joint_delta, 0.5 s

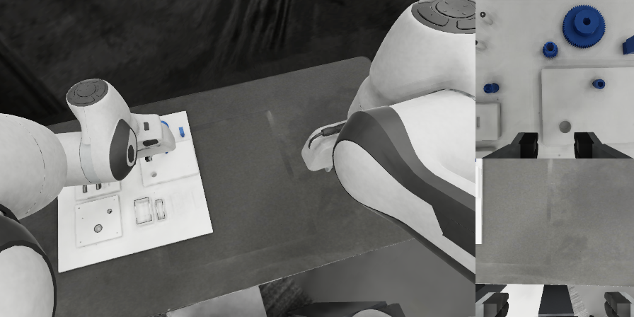R joints 1 -37 -1 -158 -1 119 46, 325 -249 316, -4 -1 -100, -1 -100 1, 78. L joints -3 27 -6 -124 4 153 37, 559 150 92, 2 -2 -100, -6 -100 2, 28. Camera 167 8 790, 41 -12 -90, -30 -95 -1

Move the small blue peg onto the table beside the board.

R500500500500500500500501 L440575513615517447431500
